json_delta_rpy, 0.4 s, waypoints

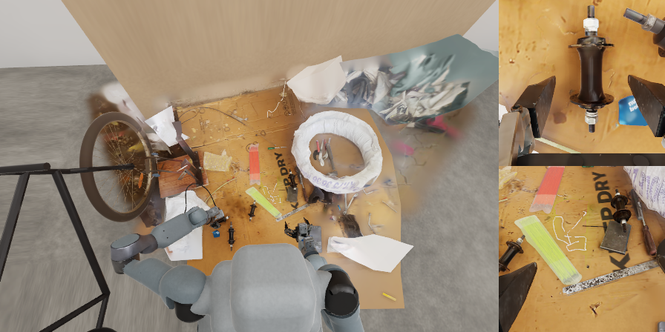R 291 -212 231, 79 11 -60, 14 -99 1, 101. L 335 217 66, 11 -24 -96, -92 -39 0, 64. Camera 72 37 1518, 39 -1 -92, -4 -100 0

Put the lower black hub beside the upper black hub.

{"left": {"position": {"x": 1.4, "y": -4.3, "z": -37.4}, "rotation": {"roll": 0.3, "pitch": 0.5, "yaw": -0.1}, "grip": 0.45}}
